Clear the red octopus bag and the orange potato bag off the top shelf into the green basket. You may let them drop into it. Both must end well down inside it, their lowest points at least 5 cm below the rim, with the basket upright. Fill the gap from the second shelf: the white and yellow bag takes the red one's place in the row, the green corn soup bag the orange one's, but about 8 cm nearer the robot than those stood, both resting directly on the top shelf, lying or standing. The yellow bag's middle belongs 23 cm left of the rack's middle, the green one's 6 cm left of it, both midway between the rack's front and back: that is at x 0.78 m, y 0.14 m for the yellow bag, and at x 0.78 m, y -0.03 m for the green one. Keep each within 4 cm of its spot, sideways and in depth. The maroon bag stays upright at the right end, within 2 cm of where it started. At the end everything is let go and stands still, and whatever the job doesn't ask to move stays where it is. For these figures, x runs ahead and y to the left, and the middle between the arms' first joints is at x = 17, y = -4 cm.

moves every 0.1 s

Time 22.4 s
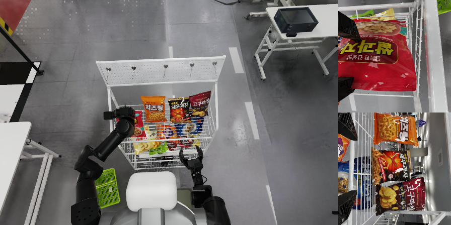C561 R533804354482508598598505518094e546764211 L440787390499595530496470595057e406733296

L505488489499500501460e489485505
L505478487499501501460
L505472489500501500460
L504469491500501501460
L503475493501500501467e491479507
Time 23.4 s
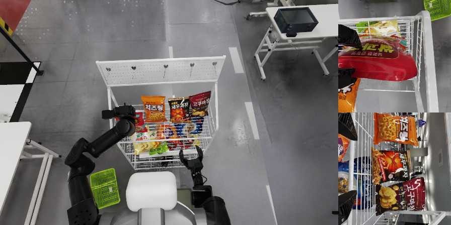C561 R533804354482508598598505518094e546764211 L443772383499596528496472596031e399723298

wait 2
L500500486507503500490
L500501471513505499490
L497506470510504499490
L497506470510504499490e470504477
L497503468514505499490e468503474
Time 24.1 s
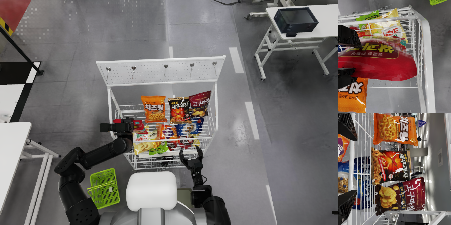C561 R533804354482508598598505518094e546764211 L444771371503588548502452588031e387728288

L497506469510505500490
L497506469509504500490
L498503467513505500490
L499506470510505500490
L497511469508502499490
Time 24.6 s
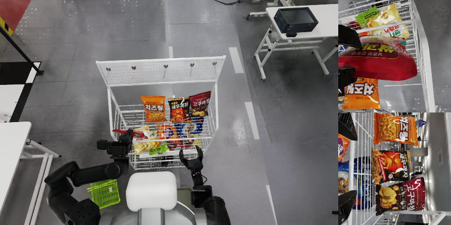C561 R533804354482508598598505518094e546764211 L444772357508576565508435575031e377732273

L496509468511501499490
L498514466509502499490e490518462
L497517467508500499490e494522459
L495519466509498499490
L497523463509498499490
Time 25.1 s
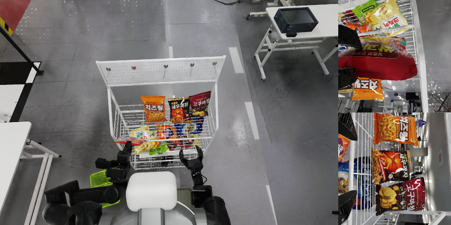C561 R533804354482508598598505518094e546764211 L443777342508560580507420559030e374740255

L499518474504499500490
L499516475504499499490e500511465
L496512474510498499490e500512454
L495524462508498499490
L498518474504499499490
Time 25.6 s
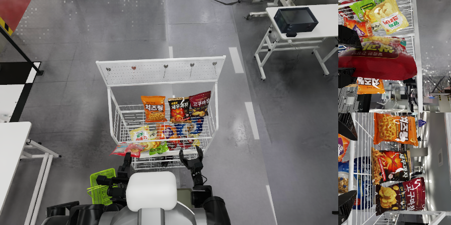C561 R533804354482508598598505518094e546764211 L442784328507548588504412547030e374745237

L498520476503499500490
L496519476508498499490e505504461
L497528469506498499490e507504455
L495533476504497500490
L498536485503497500490
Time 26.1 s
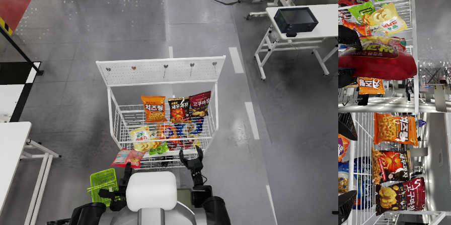C561 R533804354482508598598505518094e546764211 L441795318504537593502407537030e378746223

L498535490504497500490
L498535492504498500490
L498537494502498500490
L497536495502498500490e518510483
L499523497e513507487
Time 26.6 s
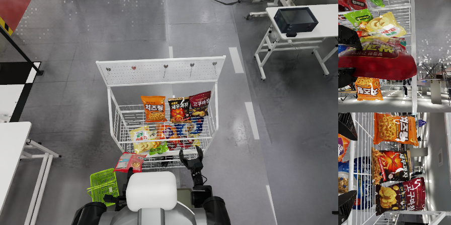C561 R533804354482508598598505518094e546764211 L441813314502532595501405532030e385751216

L496525495501498500490
L499530496503498500490
L497537494502497500490
L499523497
L499523501503498500490
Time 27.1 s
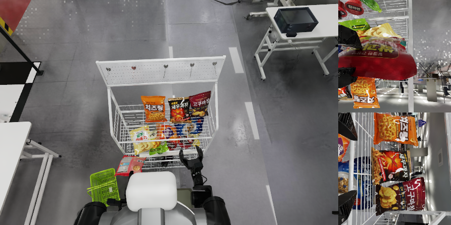C561 R533804354482508598598505518094e546764211 L441826312499528596499404528030e393756214

L500529504505498500490
L498532503503498500490
L499521517504499499490
L500516529505499499490
L500510532505498499490e521512514
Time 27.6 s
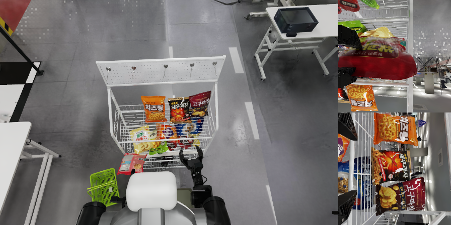C561 R533804354482508598598505518094e546764211 L440839320497521598498402521030e403762219

L500508532504499498490e520511515
L501507534504499498490
L499505538505499499490
L501502525504499499490
L500501525
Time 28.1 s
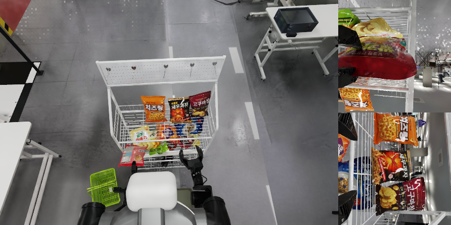C561 R533804354482508598598505518094e546764211 L440842334496515599496401515030e411767229

L501502531
L501500539502500499490
L501499525
L500498525
L501500530499500500490
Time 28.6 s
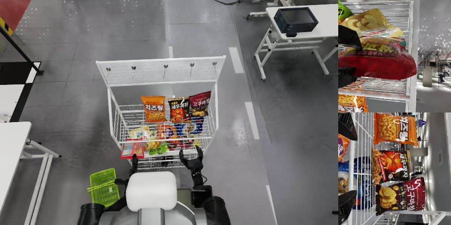C561 R533804354482508598598505518094e546764211 L440843349497515599495401515029e415768239

L501497538
L501497525
L501498525
L501501530498500499490
L501497539
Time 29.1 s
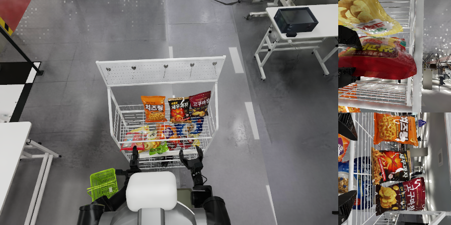C561 R533804354482508598598505518094e546764211 L439843364497517599495401516029e418767250

L501497524
L501499523498500500490
L501502529496500500490
L501496528
L502498526497500500490
